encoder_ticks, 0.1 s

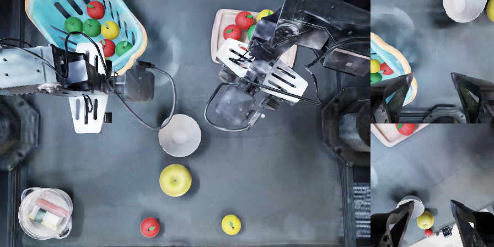R joints -20 -2 11 16 84 -76, 57 -133 186, -27 4 -96, -57 -82 12, 61. L joints 11 -7 19 -1 73 10, 57 146 168, 1 -8 -100, -100 1 -1, 62. Camera -34 -9 719, 7 0 -100, -1 -100 0
1823,2021,2168,2228,3003,1184,61,2171,1971,2267,2042,2874,2165,62

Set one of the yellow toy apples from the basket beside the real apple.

1733,2097,2034,2147,3087,1108,62,2333,1985,2228,2047,2890,2142,62
